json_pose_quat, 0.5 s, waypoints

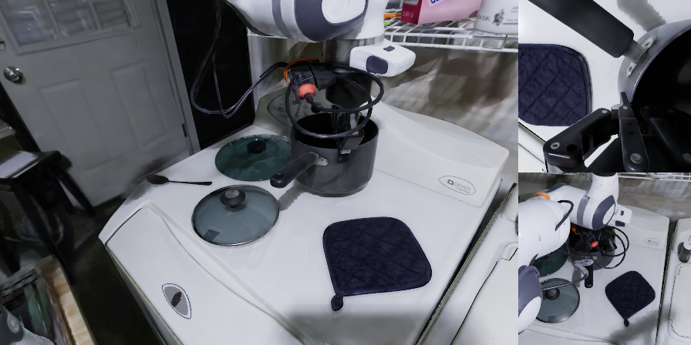R 622 -181 123, -1 -1 -100, 67 74 -1, 7. Camera 194 -444 433, 52 64 -57, 73 -68 -8
{"arm": {"position": [0.622, -0.181, 0.123], "rotation": [0.000, -0.358, -0.934, 0.006], "gripper": 0.007}}

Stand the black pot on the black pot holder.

{"arm": {"position": [0.587, -0.232, 0.145], "rotation": [0.007, -0.355, -0.935, -0.001], "gripper": 0.000}}
